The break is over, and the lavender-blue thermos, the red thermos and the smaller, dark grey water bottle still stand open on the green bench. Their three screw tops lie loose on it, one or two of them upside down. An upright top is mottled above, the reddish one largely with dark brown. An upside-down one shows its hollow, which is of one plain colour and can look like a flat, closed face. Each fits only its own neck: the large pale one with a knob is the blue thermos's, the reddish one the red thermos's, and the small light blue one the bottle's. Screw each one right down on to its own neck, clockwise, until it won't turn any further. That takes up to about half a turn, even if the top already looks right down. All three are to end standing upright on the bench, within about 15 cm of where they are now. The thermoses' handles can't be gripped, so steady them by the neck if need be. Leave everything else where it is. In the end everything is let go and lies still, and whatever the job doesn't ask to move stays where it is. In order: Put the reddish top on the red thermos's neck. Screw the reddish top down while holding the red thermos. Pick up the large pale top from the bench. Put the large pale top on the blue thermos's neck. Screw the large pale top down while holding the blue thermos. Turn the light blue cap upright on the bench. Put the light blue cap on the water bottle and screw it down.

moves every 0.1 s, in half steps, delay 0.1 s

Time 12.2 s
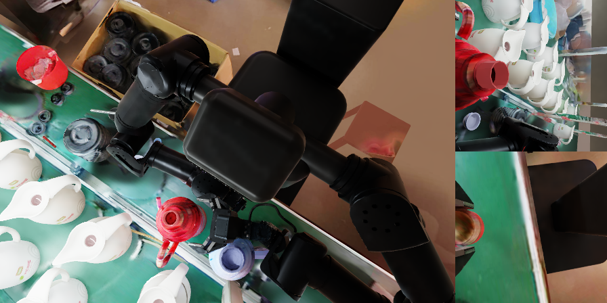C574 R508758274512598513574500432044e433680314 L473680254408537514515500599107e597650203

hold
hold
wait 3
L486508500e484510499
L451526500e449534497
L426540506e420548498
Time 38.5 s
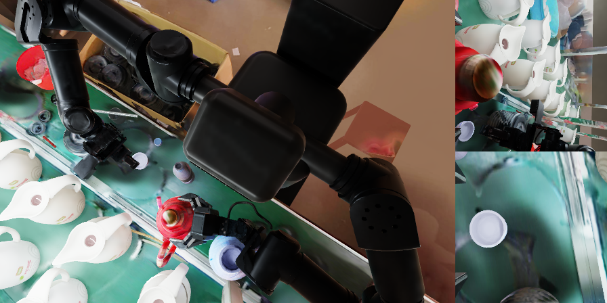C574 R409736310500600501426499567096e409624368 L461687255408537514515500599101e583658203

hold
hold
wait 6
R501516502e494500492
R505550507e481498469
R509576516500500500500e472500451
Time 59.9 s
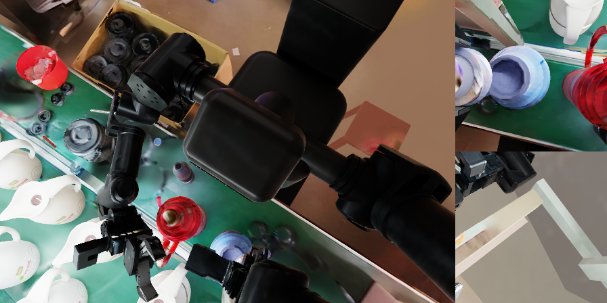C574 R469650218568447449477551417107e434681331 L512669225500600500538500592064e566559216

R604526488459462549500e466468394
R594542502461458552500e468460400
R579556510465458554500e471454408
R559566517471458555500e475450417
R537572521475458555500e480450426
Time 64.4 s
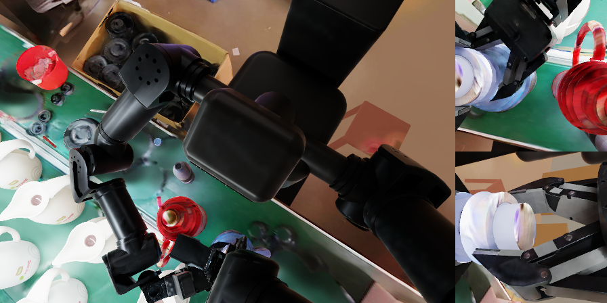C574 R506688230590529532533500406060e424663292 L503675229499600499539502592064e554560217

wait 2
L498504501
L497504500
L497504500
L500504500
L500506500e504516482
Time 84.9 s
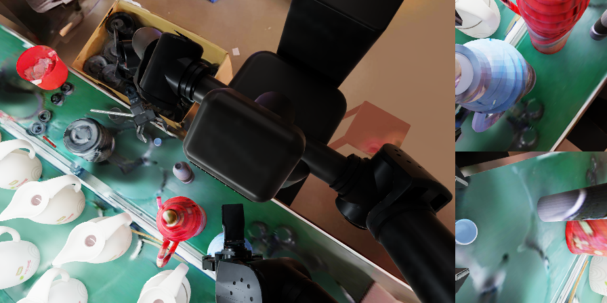C574 R427764336538558428411500454086e440668372 L503681229498600500600502503100e563570205

R494502492e501510487
R496500498
hold
hold
hold
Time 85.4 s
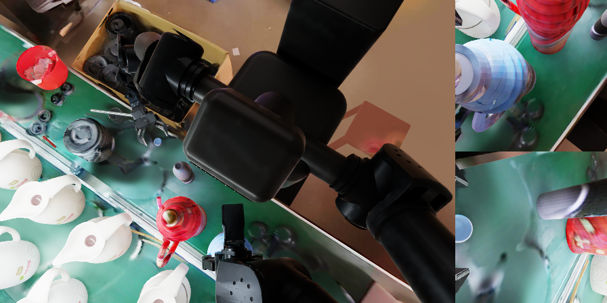C574 R427765334538558427411500454086e440671370 L503681229498600500600502503100e563570205

hold
R500500497498500501460
R499500498498500501460
R500500500500500500460
R499500498500500500460
R501500502500500500460
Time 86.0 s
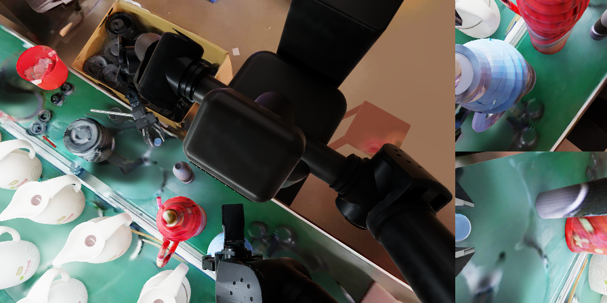C574 R427765333537557427411499455039e441671369 L503681229498600500600502503100e563570205

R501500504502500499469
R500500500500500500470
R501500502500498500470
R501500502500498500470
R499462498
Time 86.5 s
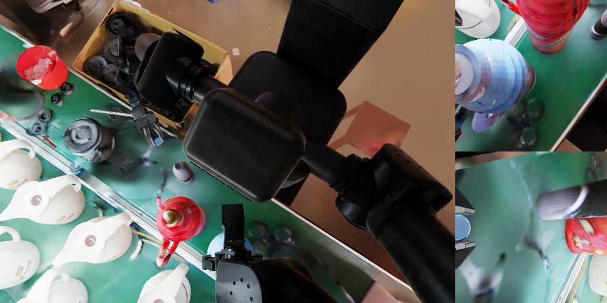C574 R427765333538557427411500454031e439669370 L503681229498600500600502503100e563570205

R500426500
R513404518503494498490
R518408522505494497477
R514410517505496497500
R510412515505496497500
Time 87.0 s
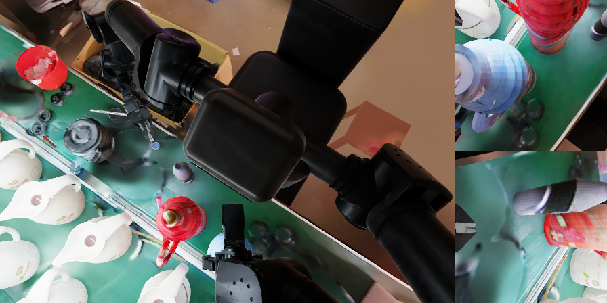C574 R425747331535556425410497456000e428646381 L503681229498600500600502503100e563570205

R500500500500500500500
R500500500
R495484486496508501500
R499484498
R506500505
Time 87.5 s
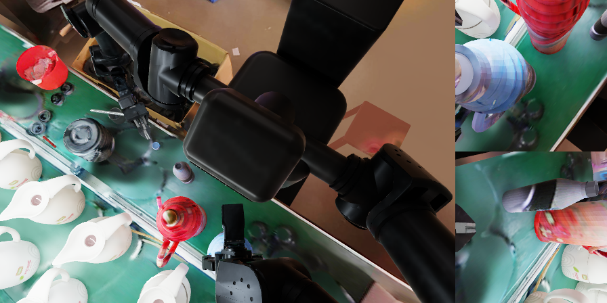C574 R424740331534556425410497457000e421636380 L503681229498600500600502503100e563570205

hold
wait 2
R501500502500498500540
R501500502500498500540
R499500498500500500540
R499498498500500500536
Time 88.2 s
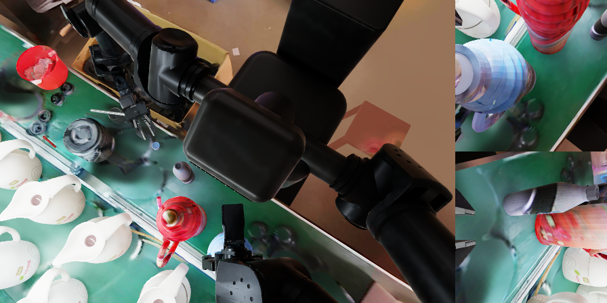C574 R425740332535557425410498456035e421636380 L503681229498600500600502503100e563570205

R499498498500500500523
R499500498500500500512
hold
hold
hold
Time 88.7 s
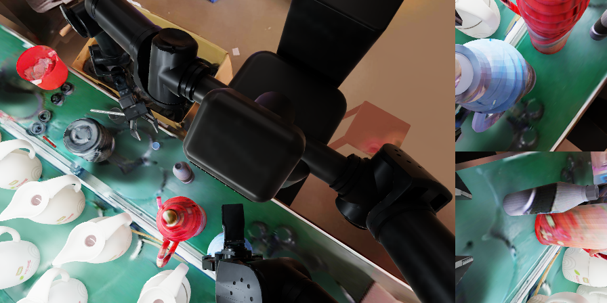C574 R425740332535557425410498456064e422636381 L503681229498600500600502503100e563570205

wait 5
R502506499498510501500e511506509
R501524502499530498500e539520527
R506542513499550496500e572532547
R507550527502562496500e594536553
R505544535504560495500e592526547
R506528533502542496500e565516530
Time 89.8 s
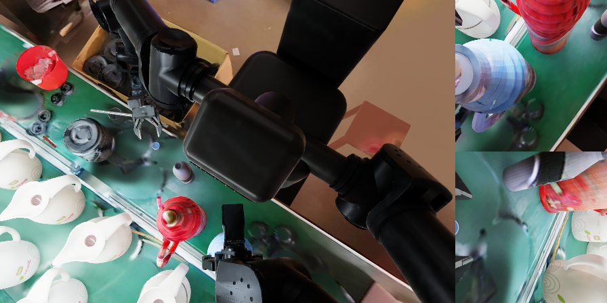C574 R424748334506556418400499491064e434642388 L503681229498600500600502503100e563570205

R503510518502518499500e529506514
R500502507
hold
R502500503
hold
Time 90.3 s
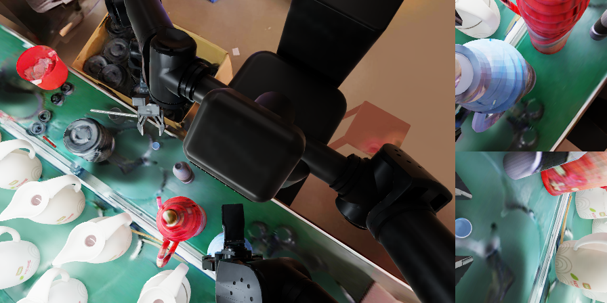C574 R424750336496557418400500505064e442644391 L503681229498600500600502503100e563570205

hold
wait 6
R497518495e509520496
R494560477501500502500e529564482
R496592449e541600461
R496576436e532590458
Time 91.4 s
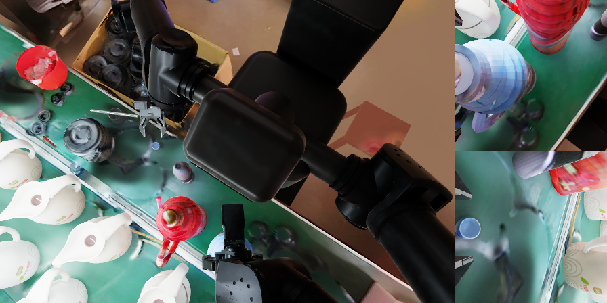C574 R425759336497559419400500504064e445649390 L503681229498600500600502503100e563570205

R494534453494502499500e513548474
R494508482
R498502497
hold
R502500496
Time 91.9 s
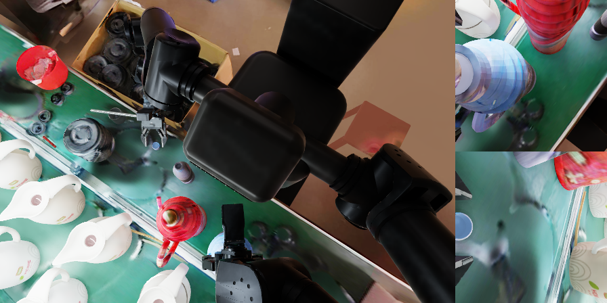C574 R424765329496558418400500504064e448659385 L503681229498600500600502503100e563570205

R503500498
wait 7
R499500496
R501500494
R499500496500500500460
R500500500500500500460
R498500501501500502460
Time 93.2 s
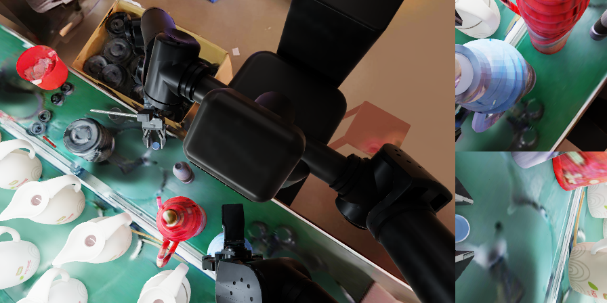C574 R424765328496557418400500505043e448660385 L503681229498600500600502503100e563570205

R498500501501500502467
R500500503500500500470
R500500503500500500470
R500502503500500500471
hold
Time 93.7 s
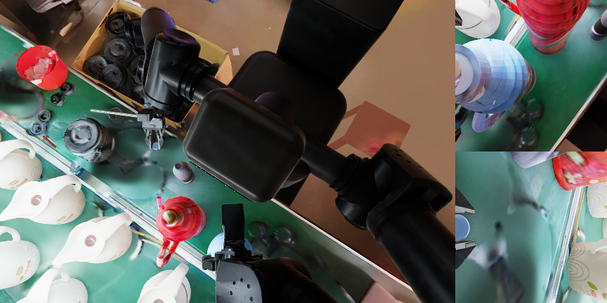C574 R424765328496557418400500505031e448659385 L503681229498600500600502503100e563570205

hold
hold
hold
R500464500
R500426500
R503408508
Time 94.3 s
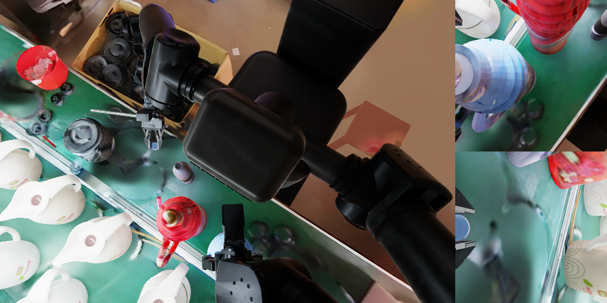C574 R423761327495556418400500506031e446655386 L503681229498600500600502503100e563570205

R508410511
R510412510
R511412509
R514450510
R514488510505496497490
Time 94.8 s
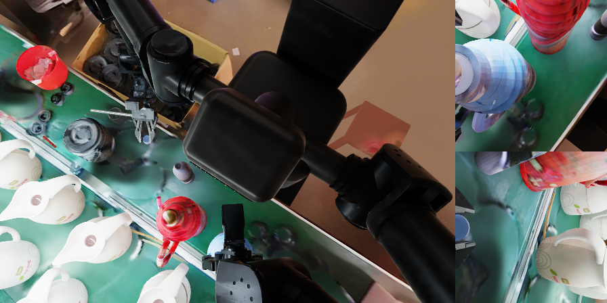C574 R423739327495556417400499506031e432632389 L503681229498600500600502503100e563570205

R506500505
hold
hold
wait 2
R494502499e499500498
R476508497504504502490e492498496
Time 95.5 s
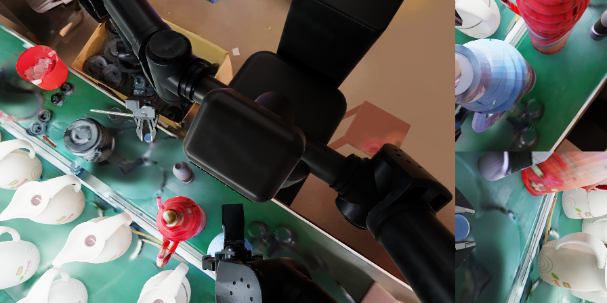C574 R424738328496558418400500505031e429629388 L503681229498600500600502503100e563570205

R449518494511512505490e482494488
R430524488515516507490e473492482
R422528487520516508490e465490475
R416532486525520507490e461488469
R420534483528522505490e456488462
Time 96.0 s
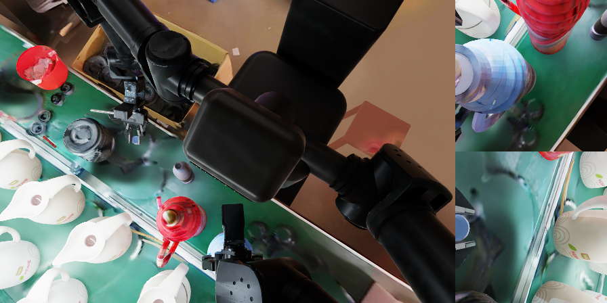C574 R408745327482568429402493519031e424628384 L503681229498600500600502503100e563570205

R432536484528520502490e454490456
R447534481532518500490e454492452
R466536483534518496490e453492448
R492532479534514493490e455496444
R517532483537510491490e458500441
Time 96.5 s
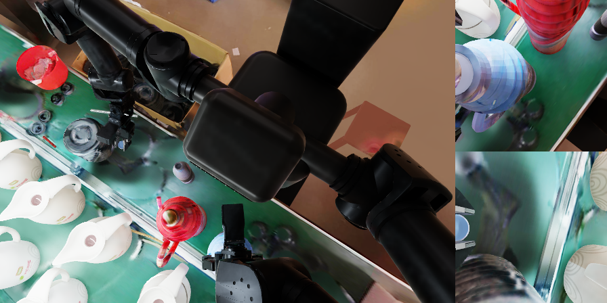C574 R393755325470586458408484535031e413626373 L503681229498600500600502503100e563570205

R541526481537506486490e462502439
R564522489536500482490e467506440
R570510487534496483490e471506442
R574500484530492484490e475508444
R581496489527490483490e481510449
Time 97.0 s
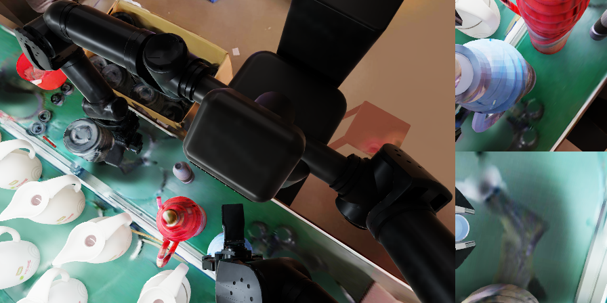C574 R405760324481598492407484533031e404627358 L503681229498600500600502503100e563570205

R575492498526490484490e484510457
R565490498520490486490e489508464
R549490500515490490490e491506474
R529494499508494494490e497504485
R510498497e498502494
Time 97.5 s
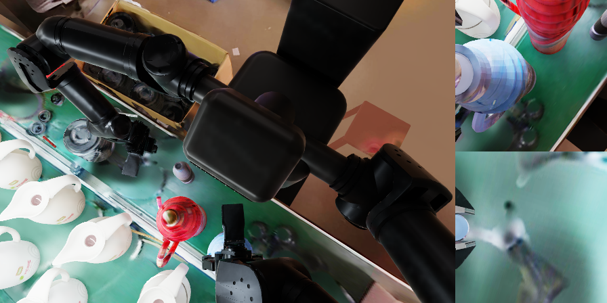C574 R421758324492599510403490523031e401629349 L503681229498600500600502503100e563570205

hold
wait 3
R496502505504498499490e497502490
R486512515519494499490e492514461
R475520520533488498490e490530426
R484524509542484497490e494546399
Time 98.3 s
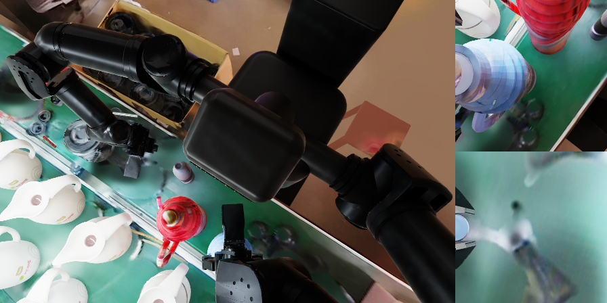C574 R420759327493598520402489519031e400631343 L503681229498600500600502503100e563570205

R508522494546486492490e507562385
R542520473541488485490e519570386
R567514463533490481490e531570399
R573508465525492480490e533560422
R554506476515494487490e526540454
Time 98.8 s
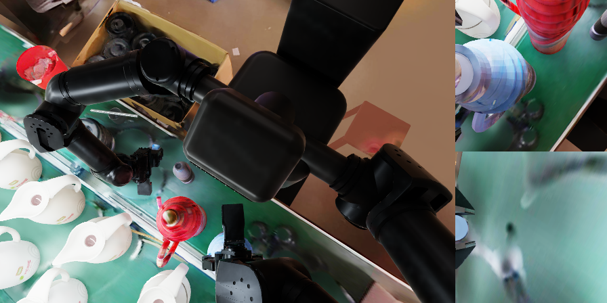C574 R428762324500584554400496506031e403645318 L503681229498600500600502503100e563570205

R525506490505498497490e512518482
R507504500
hold
hold
hold
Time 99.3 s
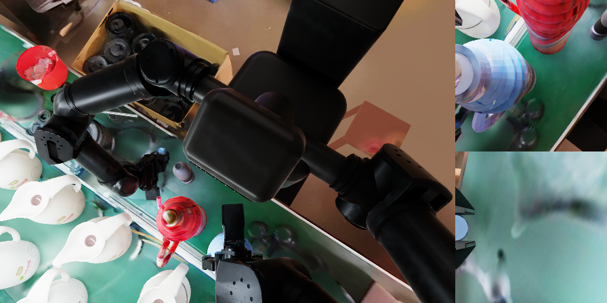C574 R433763321502582557400500504031e406649312 L503681229498600500600502503100e563570205

R500502503
R500504503
R500508503
R500510500
R500506500
R500508500
R500510500
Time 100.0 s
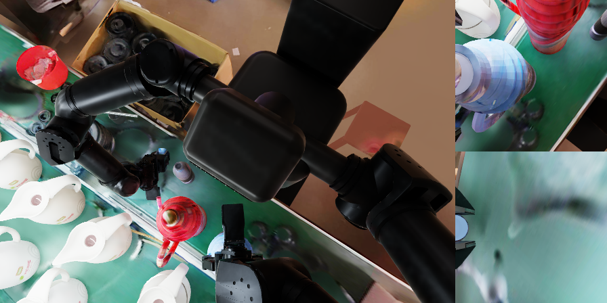C574 R432764322502582557400500505031e406650312 L503681229498600500600502503100e563570205

R501506502
R500506500
R500510500
R500508500
R501506502
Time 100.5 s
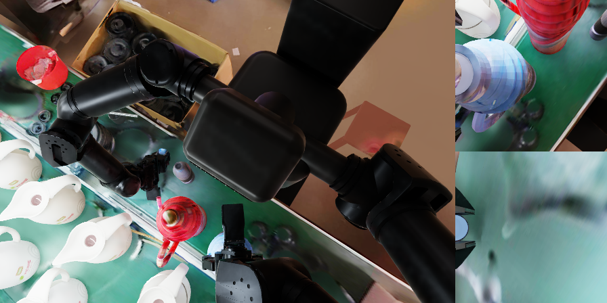C574 R432766322502582557400500505031e407651311 L503681229498600500600502503100e563570205

R500508500
R500508500
R500508500
R500510500
R500508500
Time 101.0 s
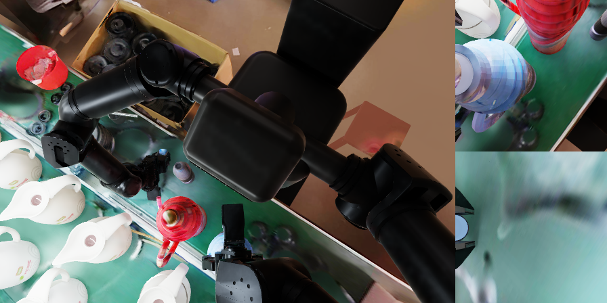C574 R433767322502582557400500504031e407652311 L503681229498600500600502503100e563570205

R500500500
hold
R500498500
hold
hold
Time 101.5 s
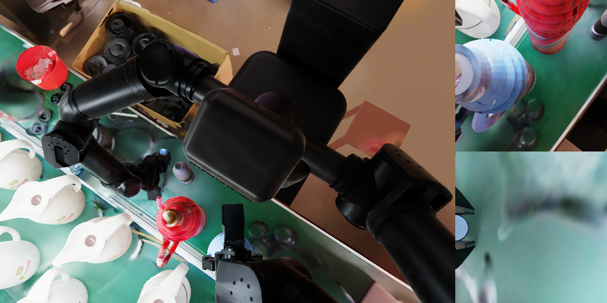C574 R433767322502582557400500504031e408652311 L503681229498600500600502503100e563570205

R496500498500500500520
R496500498500500500520
R496500498500500500517
R499500498500500500505
hold
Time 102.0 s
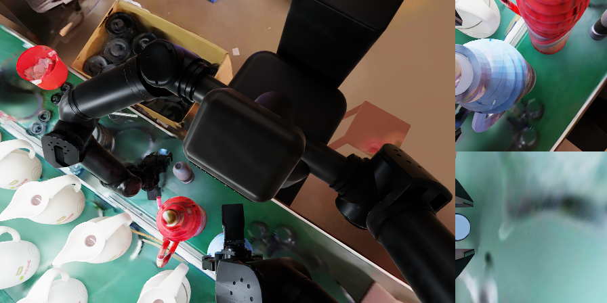C574 R433767322503582557400500504049e407652312 L503681229498600500600502503100e563570205

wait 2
R498496497484500502500
R498492497468500500500
R501486504463502499500
R502486503461504501500
R505486504463504499500
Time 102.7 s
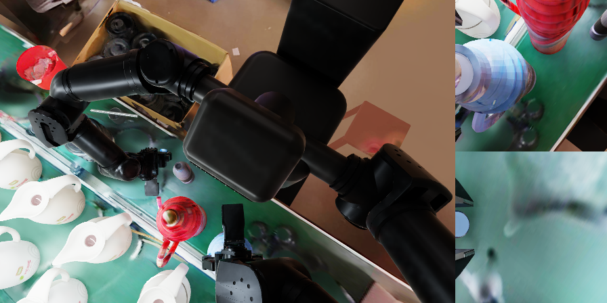C574 R432766321501593538400499503049e403645325 L503681229498600500600502503100e563570205

R505488507463502499500
R504490509463502499500
R507490517466502500500
R507492520466502500500
R507494520466504500500
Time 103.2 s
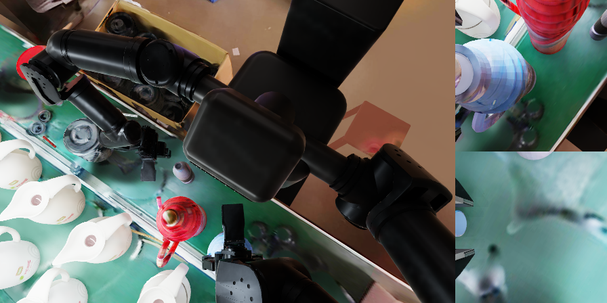C574 R432764320499600502400499503049e402637347 L503681229498600500600502503100e563570205

R506496523466504500500
R509498523466502500500
R507500527467502499500
R505502528468502500500
R502504528467500502500
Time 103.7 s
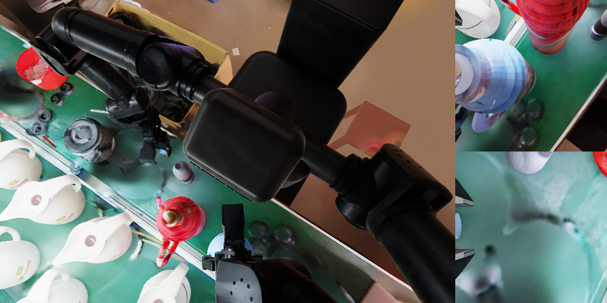C574 R432763320498594466400500504049e406633360 L503681229498600500600502503100e563570205

R507508527468500500500
R509510526468500500500
R512510524467498499500
R513514525467496499500
R515516524467496502500
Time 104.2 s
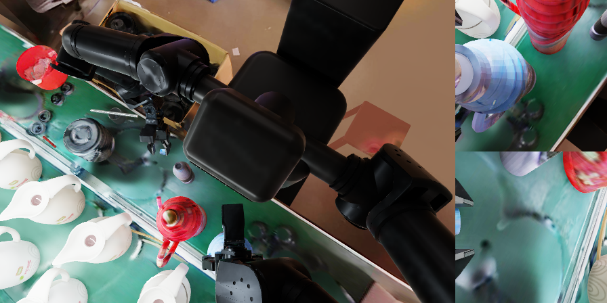C574 R431762321496576435400499506049e409644359 L503681229498600500600502503100e563570205

R517516520468498500500
R517518520472498498500
R516516518482498498500
R516512516
R510504507
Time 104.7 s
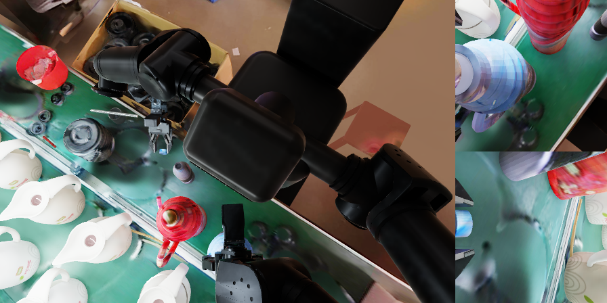C574 R432765323496558418400500505049e421663357 L503681229498600500600502503100e563570205

hold
hold
hold
R500500500500500500460
R501500502500500500460
R501500502500500500463
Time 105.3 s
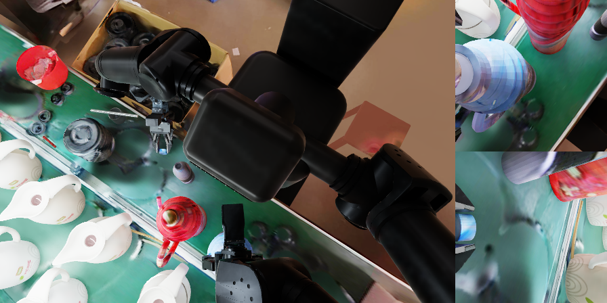C574 R433765324496558418400500505031e422664358 L503681229498600500600502503100e563570205

R500500503500500500470
R498500501500500500470
R500500500500500500470
R503494500517500500490
R502488499533500498490
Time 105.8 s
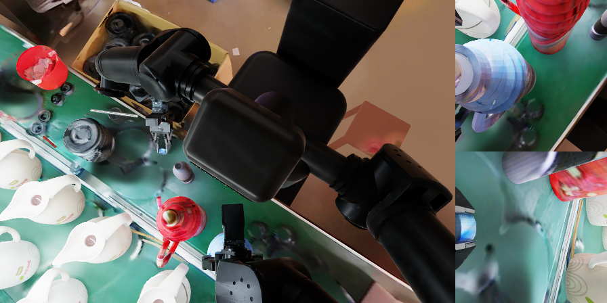C574 R433765324496560420400500505031e420662358 L503681229498600500600502503100e563570205

R499484498538498498490
R495482496536500499490
R488482486534502500490
R487482482533502498490
R488482479532502500490
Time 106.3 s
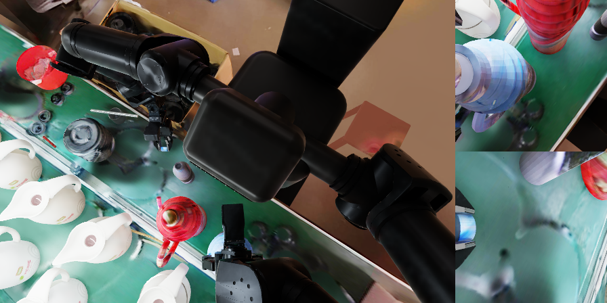C574 R434764326499586450400501503031e408639360 L503681229498600500600502503100e563570205

R488484479532502500490
R489486478532502500490
R490488475532502500490
R494492477533500498490
R494494477532498500490
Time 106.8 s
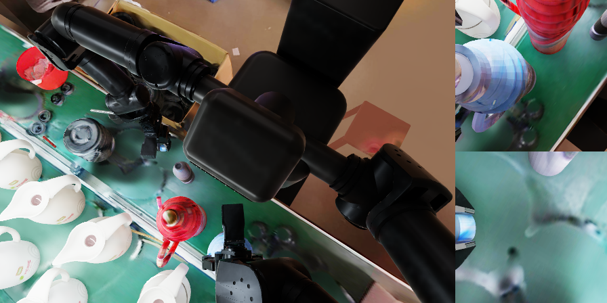C574 R433762327500598480400501505031e406631361 L503681229498600500600502503100e563570205

R494496475532498500490
R497498478534498500490
R495502479534498500490
R495504479533498498490
R493506483533496498490
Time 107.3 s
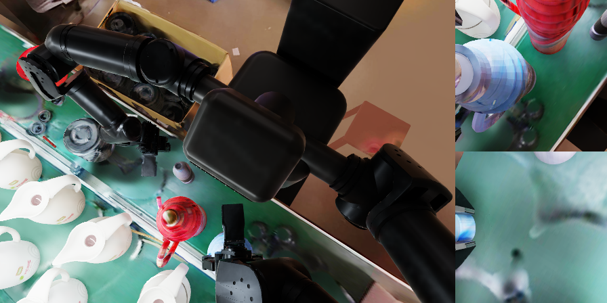C574 R434762326501599514400501506031e402636346 L503681229498600500600502503100e563570205

R493508483534496500490
R494508485534498500490
R495510486536498499490
R495508489520498501490
R496510491513498501490
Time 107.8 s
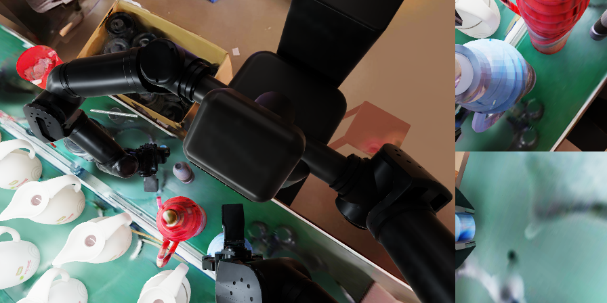C574 R433763324503590545400500505031e402644324 L503681229498600500600502503100e563570205

R500510503519500499490
R500512497519498499490
R502510499519498499490
R501506502510500500490
R501504502
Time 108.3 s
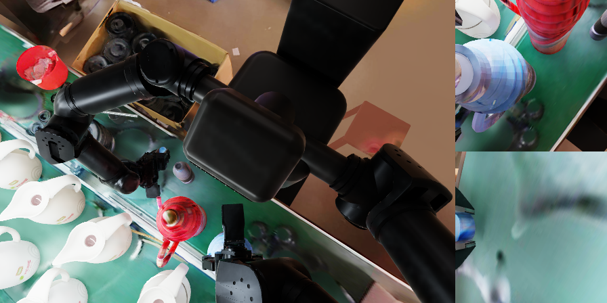C574 R433765323503582557400500505031e406649313 L503681229498600500600502503100e563570205

R501502504
R501502504
R501500504
R501500504
R501500504
R501500504
R501500504
R501500504
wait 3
R500502500
R500504500
R500508500
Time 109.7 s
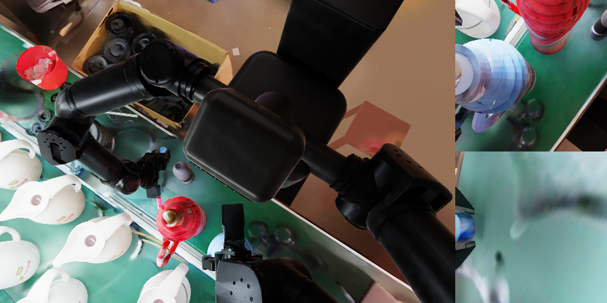C574 R433765324503582557400500505031e406650312 L503681229498600500600502503100e563570205

R499510498
R500508497
R500508497
R502510499
R502506499
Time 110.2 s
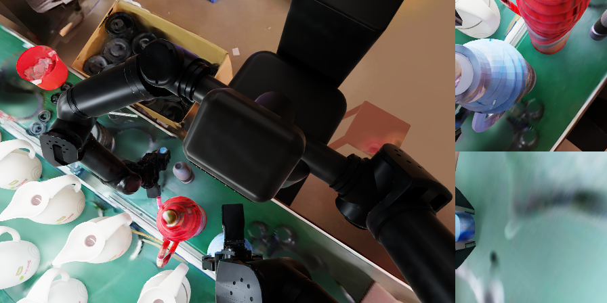C574 R433767324503582557400500505031e407651312 L503681229498600500600502503100e563570205

R500500500
hold
R499498498
hold
hold
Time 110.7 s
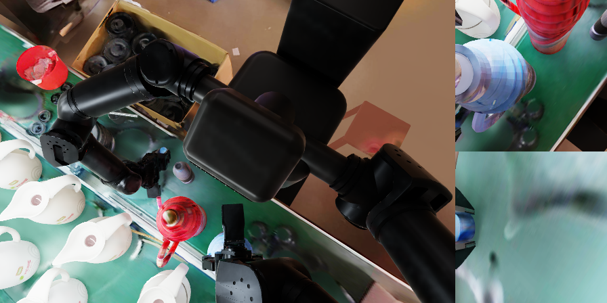C574 R433767324503582557400500505031e407651312 L503681229498600500600502503100e563570205

hold
R498498497500500500519
R498498497500500500519
R499500498500500500516
R499500498500500500505
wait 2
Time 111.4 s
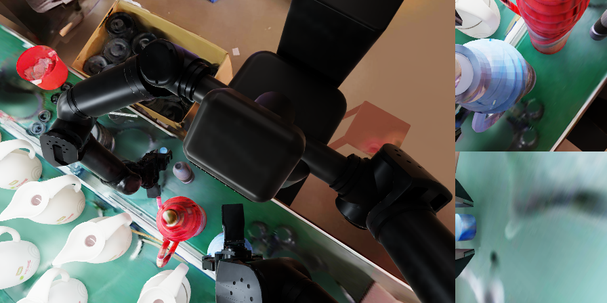C574 R432767324503582558400500505048e406650313 L503681229498600500600502503100e563570205

hold
R502488499486500500516
R502476499471500501516
R501466504467502502511
R501466502467502502500
R503466500466502500500
